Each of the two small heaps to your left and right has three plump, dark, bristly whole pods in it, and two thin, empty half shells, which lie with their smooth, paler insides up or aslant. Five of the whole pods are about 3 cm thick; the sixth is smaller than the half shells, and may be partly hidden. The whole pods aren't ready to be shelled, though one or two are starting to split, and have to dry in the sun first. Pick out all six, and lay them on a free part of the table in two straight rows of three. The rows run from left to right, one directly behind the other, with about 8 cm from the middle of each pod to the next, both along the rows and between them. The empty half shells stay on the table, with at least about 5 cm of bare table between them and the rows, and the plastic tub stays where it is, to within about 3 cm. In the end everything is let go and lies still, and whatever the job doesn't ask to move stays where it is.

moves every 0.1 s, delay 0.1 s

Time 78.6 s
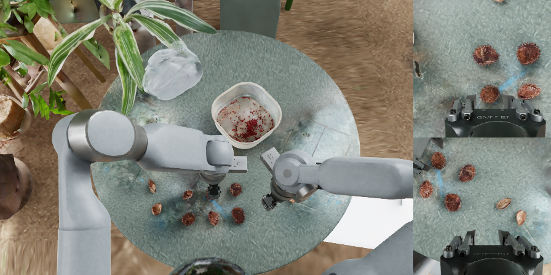C566 R541782319502600500586498551039e616661298 L494797336501600499503499400047e437655317

L471456500e482456475
L468458500e484457472
L479476499
L493493498
L499501495
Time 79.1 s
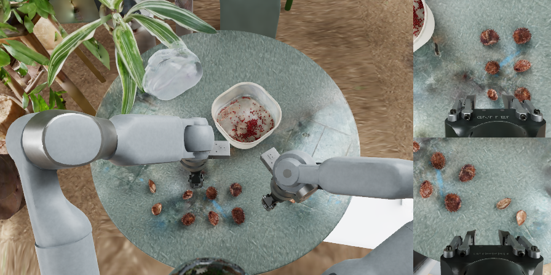C566 R541782319502600500586498551039e616661298 L483782337501600500503500400047e430639308

L500500497
L500500498
hold
hold
hold
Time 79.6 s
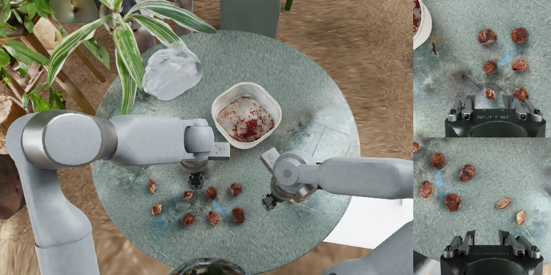C566 R541782319502600500586498551039e616661298 L483782337501600499503499400047e430639308

hold
hold
hold
hold
hold
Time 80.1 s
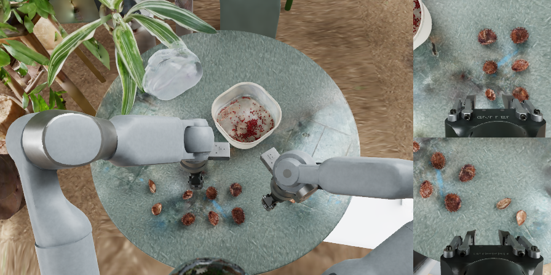C566 R541782319502600500586498551039e616661298 L483782337501600499503499400047e430639308

hold
hold
hold
hold
hold
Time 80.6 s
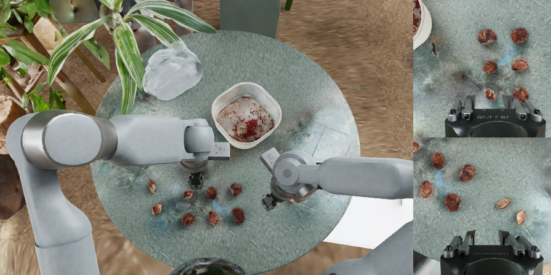C566 R541782319502600500586498551039e616661298 L483782337501600499503499400047e430639308

done
